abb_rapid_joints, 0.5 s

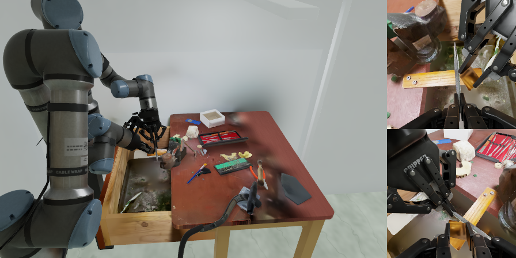R joints -7 -122 -137 26 62 32, 324 179 26, 53 47 -71, 66 -75 0, 27. L joints -56 -89 -150 -44 61 130, 347 220 15, 11 -52 -85, -99 0 -13, 5. Camera 386 -820 742, 11 84 -53, 99 -12 1
T_ROB_R: MoveAbsJ [-7.2,-121.7,-137.2,25.7,62.4,31.5], vmax, fine, tool0;
T_ROB_R: g_MoveTo 27.5;
T_ROB_L: MoveAbsJ [-55.8,-89.1,-149.9,-44.1,60.6,129.6], vmax, fine, tool0;
T_ROB_L: g_MoveTo 5.2;

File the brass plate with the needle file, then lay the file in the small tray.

T_ROB_R: MoveAbsJ [-7.2,-121.8,-137.3,25.6,62.4,31.6], vmax, fine, tool0;
T_ROB_R: g_MoveTo 0.3;
T_ROB_L: MoveAbsJ [-54.3,-90.3,-146.9,-47.2,61.0,131.5], vmax, fine, tool0;
T_ROB_L: g_MoveTo 0.4;
